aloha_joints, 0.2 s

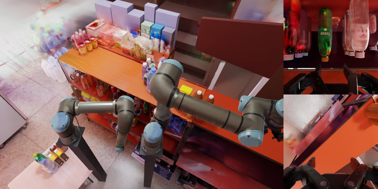R joints -22 -90 90 -106 -71 -39, 3 -901 754, 23 -36 -91, 93 37 9, 88. L joints 8 0 101 -270 -33 -9, 429 -149 229, 91 -40 -11, 41 91 0, 60. Camera -480 -291 1541, 63 8 -77, 12 -99 0
[0.142, 0.002, 1.759, -4.706, -0.580, -0.160, 0.69, -0.381, -1.577, 1.574, -1.847, -1.233, -0.677, 1.00]

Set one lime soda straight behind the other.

[0.377, 0.031, 1.882, -4.853, -0.805, -0.135, 0.68, -0.381, -1.577, 1.574, -1.847, -1.233, -0.677, 1.00]
